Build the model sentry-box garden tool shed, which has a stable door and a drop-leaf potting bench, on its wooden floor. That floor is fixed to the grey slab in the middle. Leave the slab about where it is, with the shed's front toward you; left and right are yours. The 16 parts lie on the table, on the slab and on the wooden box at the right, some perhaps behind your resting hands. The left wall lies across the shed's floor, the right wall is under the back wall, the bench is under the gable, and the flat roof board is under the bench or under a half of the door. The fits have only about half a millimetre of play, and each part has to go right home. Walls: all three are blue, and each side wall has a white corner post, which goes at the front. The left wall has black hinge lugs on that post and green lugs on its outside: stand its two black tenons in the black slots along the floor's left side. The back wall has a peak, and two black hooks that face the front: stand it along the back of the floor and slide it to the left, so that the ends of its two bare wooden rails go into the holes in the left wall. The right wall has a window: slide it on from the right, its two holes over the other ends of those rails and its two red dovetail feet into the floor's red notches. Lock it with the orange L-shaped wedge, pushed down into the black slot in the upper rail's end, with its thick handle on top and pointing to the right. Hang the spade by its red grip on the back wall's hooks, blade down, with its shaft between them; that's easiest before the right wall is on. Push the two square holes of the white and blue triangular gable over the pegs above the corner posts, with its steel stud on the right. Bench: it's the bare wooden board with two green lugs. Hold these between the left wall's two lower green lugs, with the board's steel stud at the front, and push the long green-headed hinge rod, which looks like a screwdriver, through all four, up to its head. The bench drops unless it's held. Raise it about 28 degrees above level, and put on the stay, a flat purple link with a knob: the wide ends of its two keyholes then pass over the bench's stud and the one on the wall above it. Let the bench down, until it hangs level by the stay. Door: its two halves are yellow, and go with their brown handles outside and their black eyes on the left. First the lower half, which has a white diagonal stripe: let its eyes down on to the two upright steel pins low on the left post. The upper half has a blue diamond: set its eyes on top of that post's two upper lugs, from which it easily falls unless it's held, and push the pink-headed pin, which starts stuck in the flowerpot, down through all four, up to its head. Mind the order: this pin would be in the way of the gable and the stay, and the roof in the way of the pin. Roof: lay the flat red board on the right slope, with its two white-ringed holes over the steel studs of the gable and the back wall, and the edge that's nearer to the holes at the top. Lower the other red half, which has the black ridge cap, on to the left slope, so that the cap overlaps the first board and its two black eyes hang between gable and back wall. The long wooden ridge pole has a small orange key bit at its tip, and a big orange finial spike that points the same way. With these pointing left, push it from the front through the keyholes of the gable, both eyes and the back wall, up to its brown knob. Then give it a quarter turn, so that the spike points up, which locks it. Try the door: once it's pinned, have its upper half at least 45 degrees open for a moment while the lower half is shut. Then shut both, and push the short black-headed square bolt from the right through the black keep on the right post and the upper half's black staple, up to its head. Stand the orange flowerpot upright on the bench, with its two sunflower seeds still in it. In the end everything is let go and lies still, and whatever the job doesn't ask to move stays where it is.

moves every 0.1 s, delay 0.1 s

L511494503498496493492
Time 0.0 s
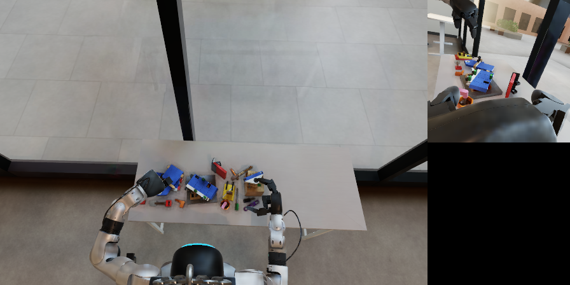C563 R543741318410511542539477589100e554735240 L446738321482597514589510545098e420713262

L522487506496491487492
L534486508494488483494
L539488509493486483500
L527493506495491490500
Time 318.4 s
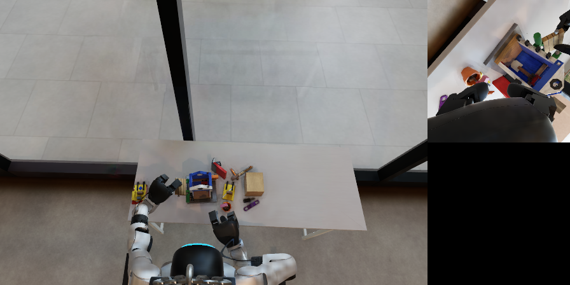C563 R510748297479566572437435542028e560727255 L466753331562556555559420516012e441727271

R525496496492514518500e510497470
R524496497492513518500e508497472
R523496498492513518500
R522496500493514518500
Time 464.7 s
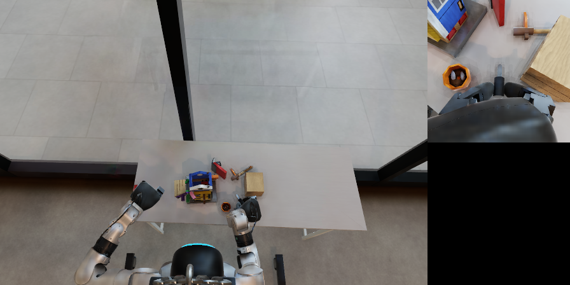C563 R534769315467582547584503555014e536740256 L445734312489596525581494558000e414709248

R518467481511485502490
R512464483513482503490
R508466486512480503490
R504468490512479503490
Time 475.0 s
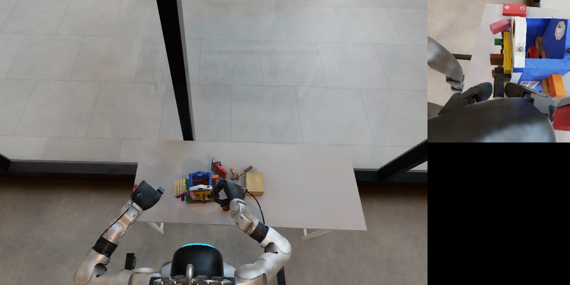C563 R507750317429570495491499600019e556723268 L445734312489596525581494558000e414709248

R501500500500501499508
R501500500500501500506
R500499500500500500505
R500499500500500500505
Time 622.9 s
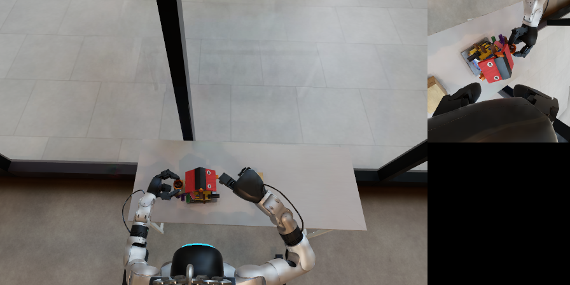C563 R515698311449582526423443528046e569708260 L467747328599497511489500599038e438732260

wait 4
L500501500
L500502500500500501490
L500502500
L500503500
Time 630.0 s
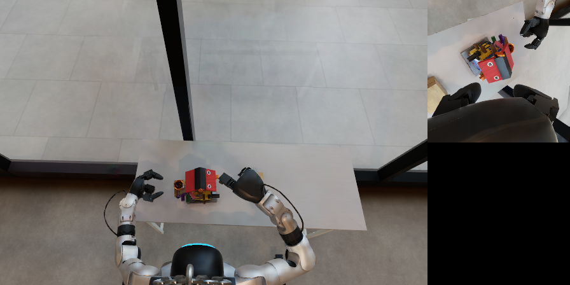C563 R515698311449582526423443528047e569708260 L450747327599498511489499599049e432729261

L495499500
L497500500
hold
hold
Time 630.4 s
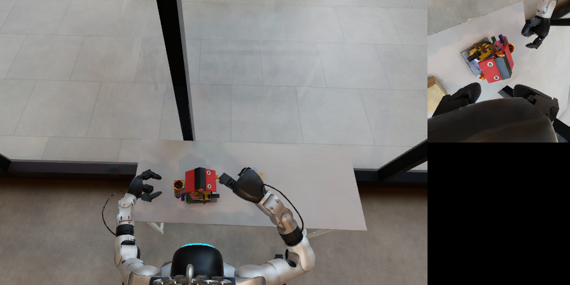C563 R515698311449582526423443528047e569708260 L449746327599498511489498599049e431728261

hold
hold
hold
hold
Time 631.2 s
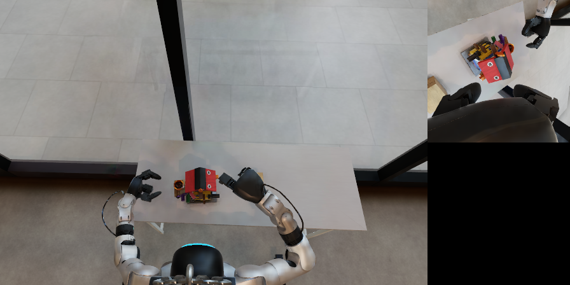C563 R515698311449582526423443528047e569708260 L448746327599498511489498599049e431728261

hold
hold
hold
hold
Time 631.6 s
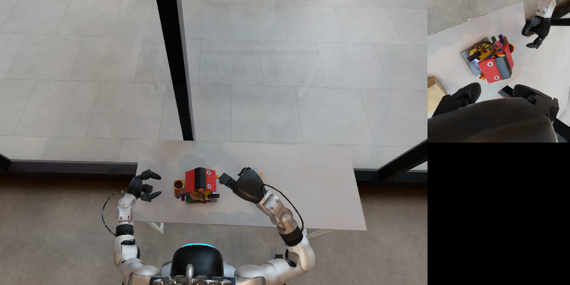C563 R515698311449582526423443528047e569708260 L448746327599498511489498599049e431728261

done
